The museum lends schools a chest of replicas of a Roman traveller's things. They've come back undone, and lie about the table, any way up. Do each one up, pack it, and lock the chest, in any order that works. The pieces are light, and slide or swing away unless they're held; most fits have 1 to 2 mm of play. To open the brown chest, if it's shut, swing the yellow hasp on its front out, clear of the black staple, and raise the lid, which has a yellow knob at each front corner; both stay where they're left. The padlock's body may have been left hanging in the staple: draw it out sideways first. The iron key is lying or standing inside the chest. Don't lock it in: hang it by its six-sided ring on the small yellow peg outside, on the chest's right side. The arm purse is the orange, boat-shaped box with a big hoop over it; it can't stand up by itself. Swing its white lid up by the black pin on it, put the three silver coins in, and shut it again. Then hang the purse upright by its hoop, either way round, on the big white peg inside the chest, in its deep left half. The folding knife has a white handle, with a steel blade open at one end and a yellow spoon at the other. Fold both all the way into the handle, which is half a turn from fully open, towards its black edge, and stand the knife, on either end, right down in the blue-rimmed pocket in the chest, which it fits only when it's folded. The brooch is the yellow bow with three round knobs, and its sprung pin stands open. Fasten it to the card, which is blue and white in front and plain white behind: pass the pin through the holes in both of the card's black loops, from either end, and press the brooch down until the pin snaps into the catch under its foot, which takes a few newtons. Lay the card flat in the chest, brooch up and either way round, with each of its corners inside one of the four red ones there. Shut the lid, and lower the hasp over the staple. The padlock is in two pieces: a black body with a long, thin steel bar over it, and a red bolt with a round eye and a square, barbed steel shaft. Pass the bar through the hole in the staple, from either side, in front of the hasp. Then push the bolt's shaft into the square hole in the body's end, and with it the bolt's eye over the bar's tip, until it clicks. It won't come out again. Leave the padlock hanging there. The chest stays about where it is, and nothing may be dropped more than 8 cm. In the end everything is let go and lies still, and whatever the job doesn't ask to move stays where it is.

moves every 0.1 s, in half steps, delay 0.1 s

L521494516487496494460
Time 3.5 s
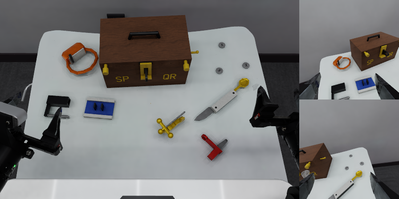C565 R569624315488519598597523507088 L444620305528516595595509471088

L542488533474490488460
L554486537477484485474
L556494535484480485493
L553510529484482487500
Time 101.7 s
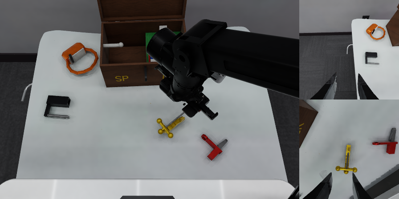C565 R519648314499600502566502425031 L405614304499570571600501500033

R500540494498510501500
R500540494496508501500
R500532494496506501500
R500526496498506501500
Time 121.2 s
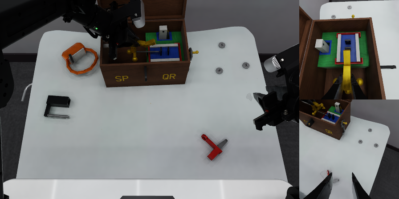C565 R557620310466571561587500549029 L494640358570571505505502400012

L497504497
L497504497
L497504497
L497502497
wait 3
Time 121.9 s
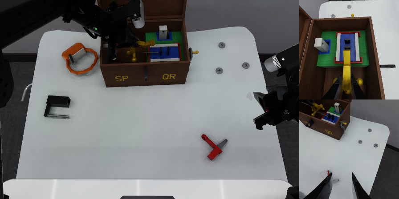C565 R558620310466571561587500548029 L493640357570571504505501400012

hold
L498496501498500494490
L497492503498500488490
L501492502498502488490
L501496502502502493490
L504496500
L506494500
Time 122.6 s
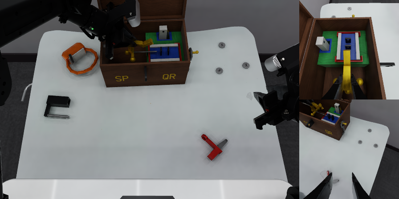C565 R558620310466571561587500548029 L492641358572569504505500400012

L507492502
L507492502
L507492502
L506492500
L506492500
L507492502
L507492502
L506492500
L506490500
L507492502
L506492500
L511490500
L517490500
L520490501
L522490502
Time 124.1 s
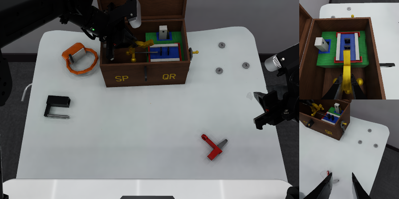C565 R558620310466571561587500548029 L493640357573569503504500400012

L523492504
L523496504
L525496504
L529496502
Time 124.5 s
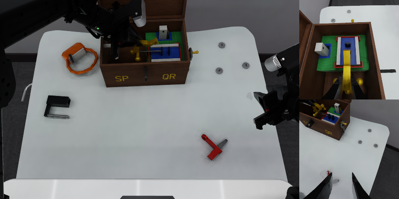C565 R558620310466571561587500548029 L496640358573568504504501400012

L527496503
L525498506
L529498504
L532498505
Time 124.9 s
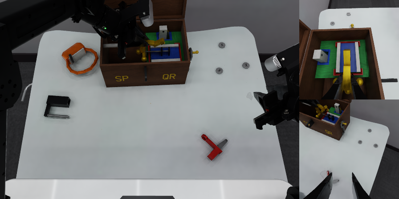C565 R558620310466571561587500548029 L501640358573568503504501400012

L532496505499498498490
L527496505
L523496504
L517496505
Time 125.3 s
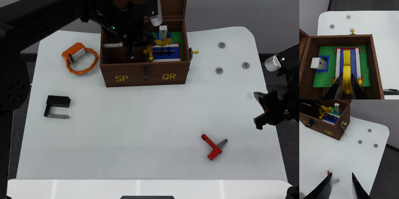C565 R558620310466571561587500548029 L505640358574568503504500400012

L517496505
L517498505
L519496506
L519496506
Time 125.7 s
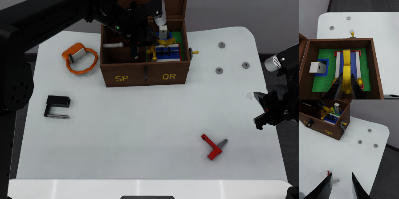C565 R558620310466571561587500548030 L508640358574568503504500400012

L512496504
L508496504
L504498505
L506498504
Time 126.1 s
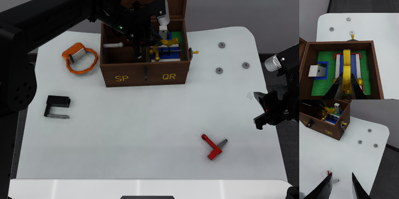C565 R558620310466571561587500548030 L509640358574568503504500400012

L504496505
L504496505
L504496505
L504496505
L506496504
L505498502
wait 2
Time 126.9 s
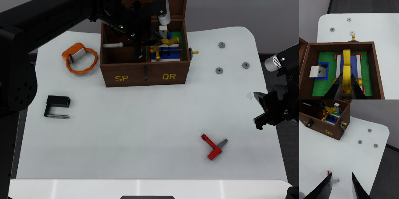C565 R558620310466571561587500548030 L509639359574568503505500400012

hold
L501498502502500499517
L500500500502500499517
L491480499500500500513
L483460495
